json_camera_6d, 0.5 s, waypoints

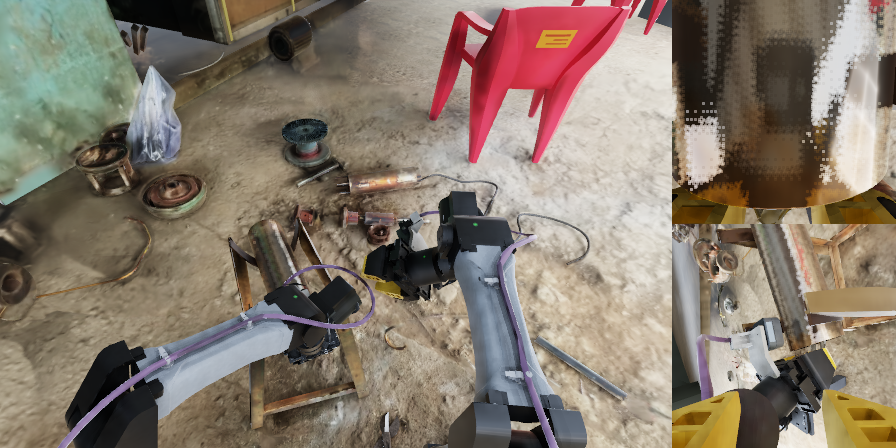R 68 98 641, -74 27 62, 64 57 52, 40. L -55 247 734, -5 42 91, 93 -31 20, 29. Camera 1124, -3 -70 -71
{"right": {"position": [0.068, 0.098, 0.641], "rotation": [0.214, -0.779, 0.590, 0.639, 0.568, 0.519], "gripper": 0.040}, "left": {"position": [-0.055, 0.247, 0.734], "rotation": [-0.368, -0.851, 0.374, 0.928, -0.315, 0.198], "gripper": 0.029}}

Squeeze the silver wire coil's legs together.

{"right": {"position": [0.068, 0.097, 0.641], "rotation": [0.213, -0.779, 0.589, 0.638, 0.568, 0.520], "gripper": 0.040}, "left": {"position": [-0.055, 0.244, 0.737], "rotation": [-0.373, -0.852, 0.368, 0.927, -0.323, 0.192], "gripper": 0.000}}
